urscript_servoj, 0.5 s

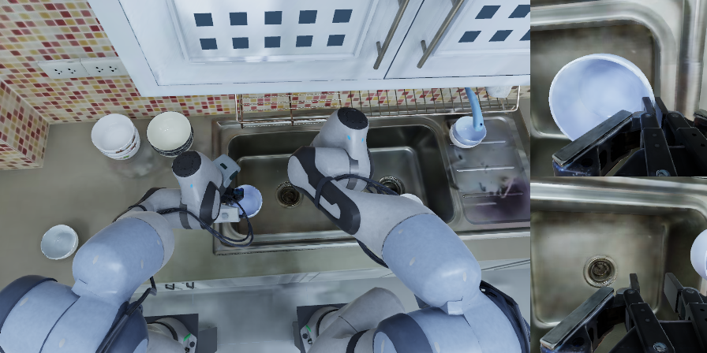R joints 37 -18 -33 -146 5 127 -1, 404 -183 203, -9 23 -97, -4 97 24, 31. L joints -18 -4 -8 -151 -21 152 -5, 395 36 121, 2 -19 -98, 5 98 -19, 7. Camera 58 -53 1210, 35 -2 -93, -6 -100 0
servoj([0.6382, -0.3180, -0.5829, -2.5519, 0.0816, 2.2184, -0.0210]) # right
rq_move(164) # right
servoj([-0.3122, -0.0725, -0.1430, -2.6381, -0.3730, 2.6586, -0.0870]) # left
rq_move(235) # left

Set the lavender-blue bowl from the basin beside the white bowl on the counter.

servoj([0.4984, -0.4160, -0.6749, -2.6492, -0.0556, 2.3598, -0.2400]) # right
servoj([-0.2364, -0.1522, -0.0174, -2.7257, -0.4232, 2.6536, 0.1606]) # left
rq_move(254) # left
